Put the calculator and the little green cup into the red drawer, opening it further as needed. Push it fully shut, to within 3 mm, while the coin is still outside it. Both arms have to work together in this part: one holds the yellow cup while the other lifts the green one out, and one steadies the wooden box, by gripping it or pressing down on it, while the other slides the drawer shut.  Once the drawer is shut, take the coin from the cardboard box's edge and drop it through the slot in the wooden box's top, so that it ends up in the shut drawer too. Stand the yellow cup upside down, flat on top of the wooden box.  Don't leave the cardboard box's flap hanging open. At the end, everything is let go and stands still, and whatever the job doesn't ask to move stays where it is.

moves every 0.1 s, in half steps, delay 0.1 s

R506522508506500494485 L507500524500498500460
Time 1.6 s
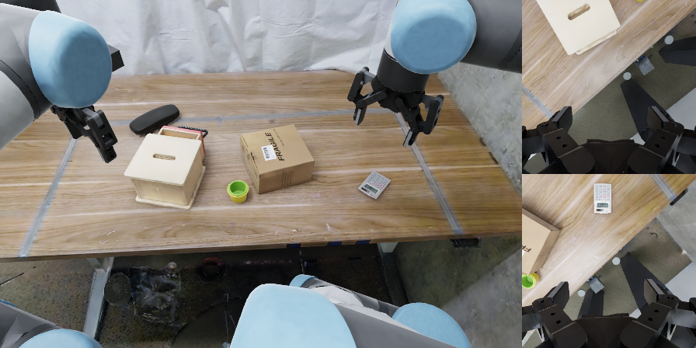C549 R554605365502600501578499437085 L429605356500600499578499437085

R511544515513500491485 L511500549500494500460
R518584527521502481486 L521500593500488500460
R524604533527502476500 L525502618500486500460
R526622540532502472500 L530502636500484500460
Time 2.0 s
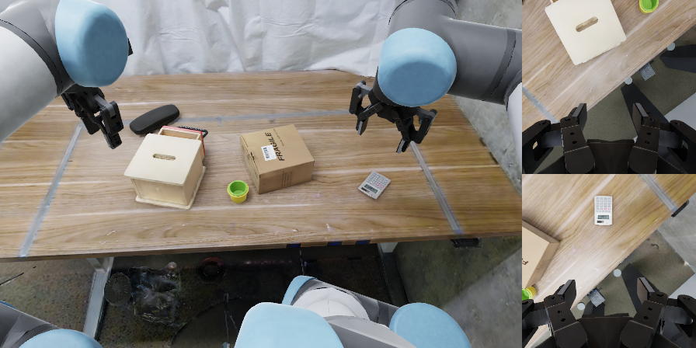C549 R557614369509599510577499437070 L431605367501600500581500441047

R528622540534502472500 L530504634500484500460
R526624538532502474500 L530502634498482500474
R526624538532502474500 L530504636498482502488
R526624536532502474500 L528508634498482502500
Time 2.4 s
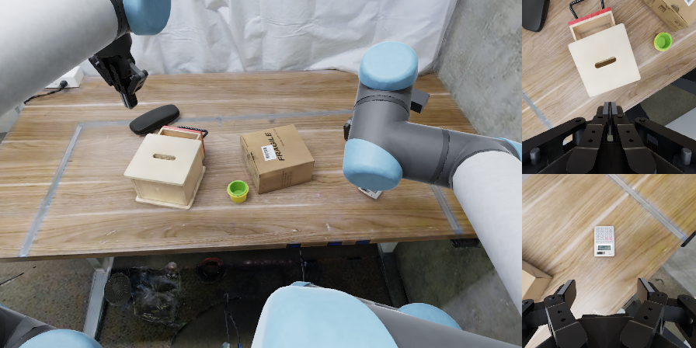C549 R562635377527591531576499436070 L437605391501600500586499449001

R526624536532502472500 L528512630500482502500
R524618533528502474500 L524544610500482500500
R515584521519500483500 L514540565500488500499
R515580521517500485500 L509564551498488500499
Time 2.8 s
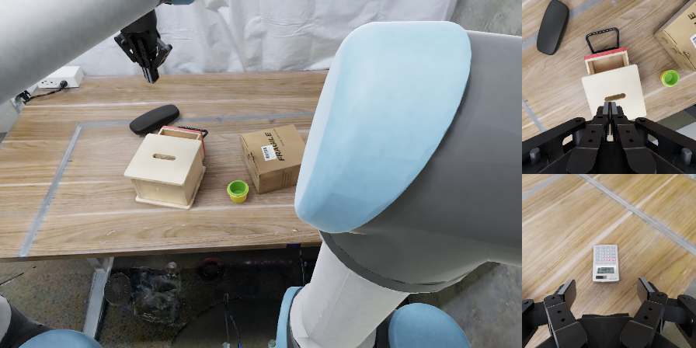C549 R567655384541578547576499434070 L442608413500600500591500459002

R509552511513500489500 L504536528498494500499
R511564513513502487500 L507574545498488500499
R509552511513502489500 L507592545500486500499
R506544508508500492500 L512628563500480500499
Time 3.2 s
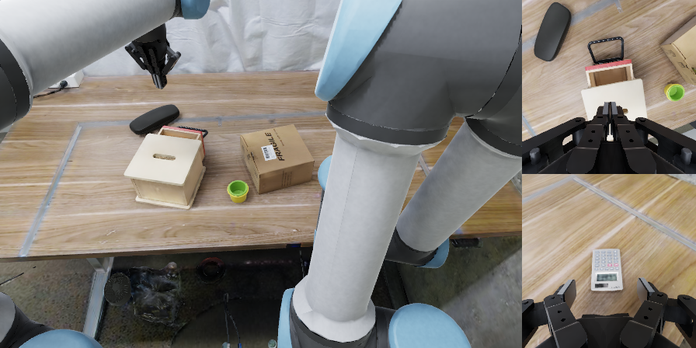C549 R569665387547570554575500434070 L444618420500600500593500464002

R502522502 L512628561500482500499
L512628561498482500499
R500502496 L511630559498482502499
R500502496 L509608547498484502499
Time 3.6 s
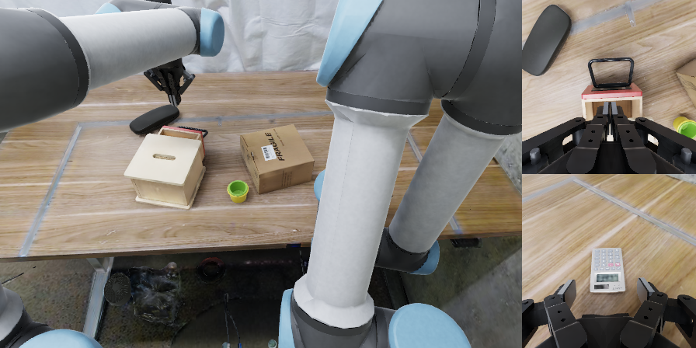C549 R570669388549567556575500434070 L446640432500600500597500475002

R500502496 L506582534498488500499
L503542516
L500522506
L498504498
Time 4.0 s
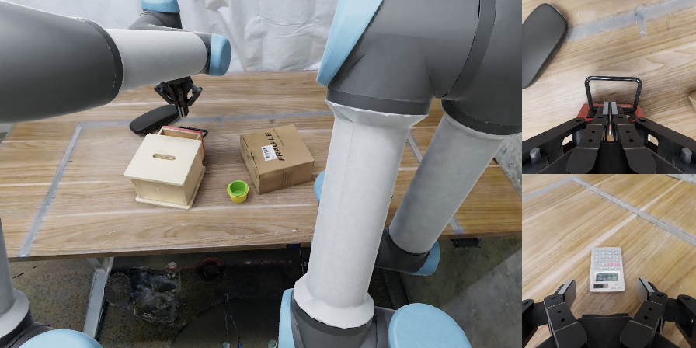C549 R570669388549567556575500434070 L448652438500600500598500481002

L498504498
L498504498
L498504498
L498504498
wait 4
R504510504 L500518500
R506520508 L502532500
R513538517 L502564500
R517548523 L504582500
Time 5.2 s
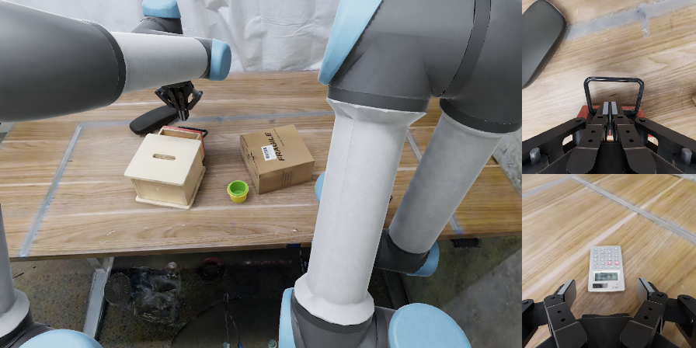C549 R570672388549567556575500434070 L447656438500600499598500481002

R519546523 L504586498
R513534517 L504570500
R507520510 L506544508
R506514508 L507528518
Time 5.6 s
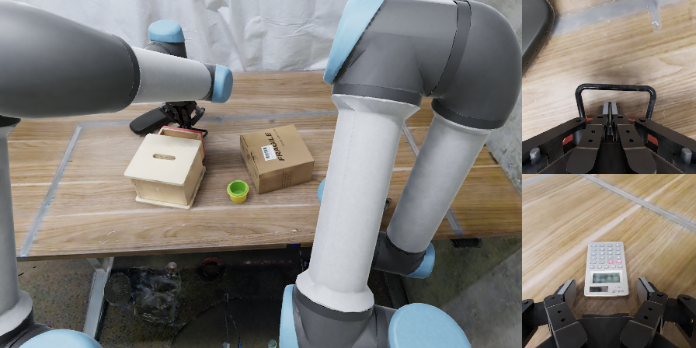C549 R573679391549567556575500434070 L447670438500600499598500482002

R504506506 L510512533
R502502504 L512504541
L511498547
L509498547
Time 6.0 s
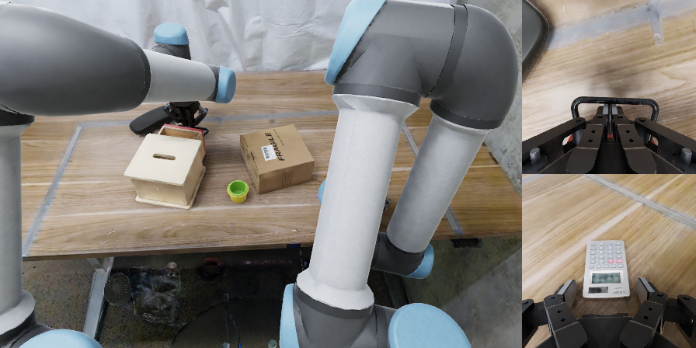C549 R574680392549567556575500434070 L449673443500600499598500482002

L508498541
L508498537
L507498524
L505498518
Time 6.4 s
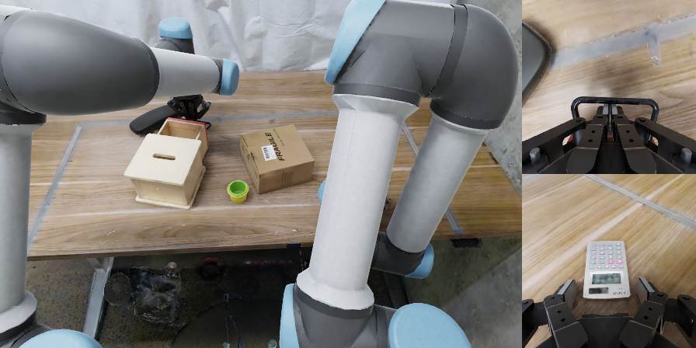C549 R574680392549567556575500434070 L450673450500600499598500482002

L502498508
L502498506
L500498504
L502498502
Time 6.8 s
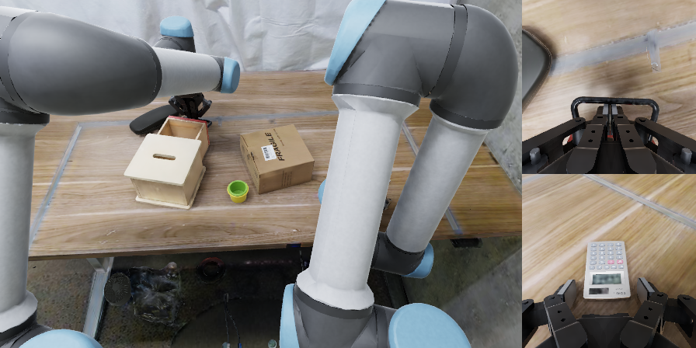C549 R574680392549567556575500434070 L450673451500600499598500481002

L500498502
hold
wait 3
R500500500500500500460
R500498500500500500460
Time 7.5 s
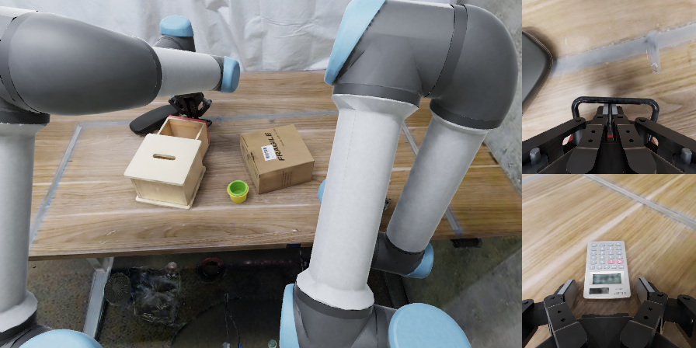C549 R574680392549567556575500434070 L450673451500600499598500481002

R500498500500500500460
R500498500500500500460
R500496500500500500460
R500498500500500500460
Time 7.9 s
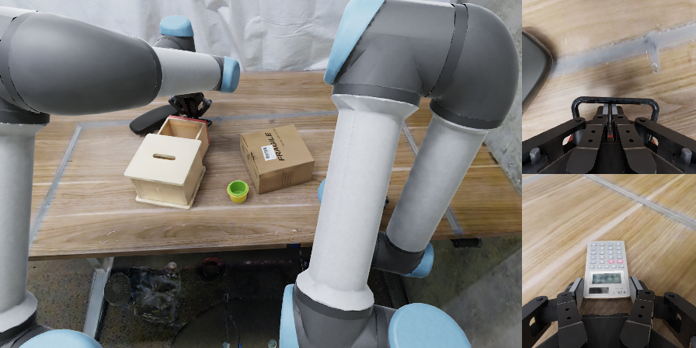C549 R573680392549567556575500434051 L450673451500600499598500481002

R500496500500500500460
hold
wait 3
R500488500 L500494496
R500476500 L499490490
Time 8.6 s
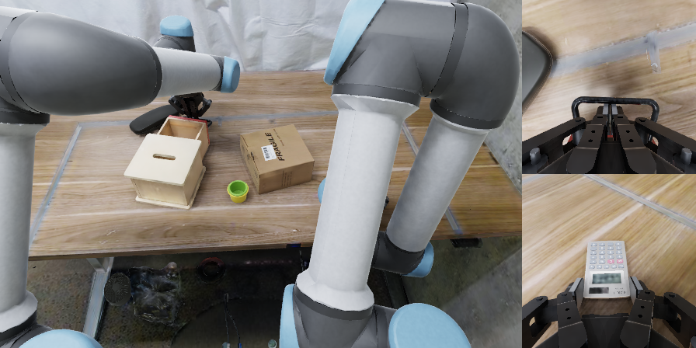C549 R573680392549567555575500434051 L450673451500600499598500481002

R496442500 L499464488
R492418502498500500490 L499440490
R459394510488496503490 L498410492504502498499
R433390518480494507490 L498398492508504498499
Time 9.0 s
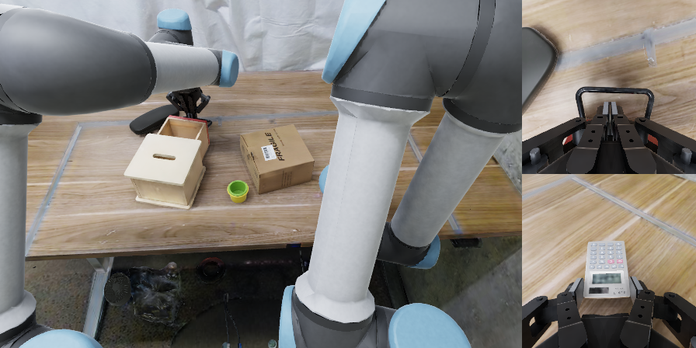C549 R572669393548568554575499434051 L450666450500600499598500481002

R408382525473490508490 L489386477521508491499
R406382525473490508490 L480384463531510486499
R402382524473490508490 L472396436543514479499
R404384524473490510490 L470410424549516477499
